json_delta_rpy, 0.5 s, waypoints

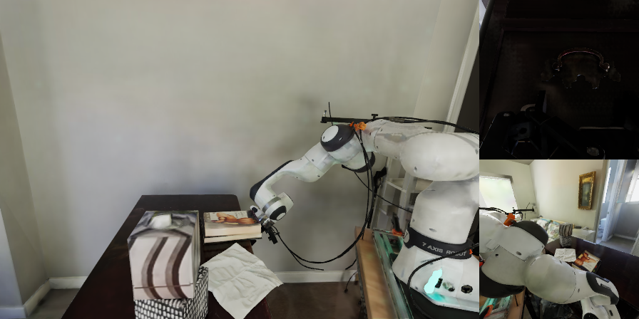R 626 -246 -193, 61 34 -72, -49 87 0, 88. Camera 282 672 507, 34 -90 -26, -93 -37 5

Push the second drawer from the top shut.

{"arm": {"position": {"x": -33.5, "y": -18.7, "z": 52.7}, "rotation": {"roll": 1.6, "pitch": -1.9, "yaw": -0.1}}}
